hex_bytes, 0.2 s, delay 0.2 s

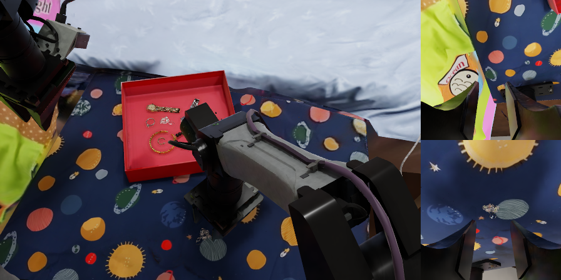R -3 670 258, 0 100 0, 67 0 -74, 45. L -286 506 381, 0 99 12, 89 6 -44, 35. Camera 708, 0 83 55, 100 0 0

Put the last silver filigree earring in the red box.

8107E28948008008007B6800800800800800800987
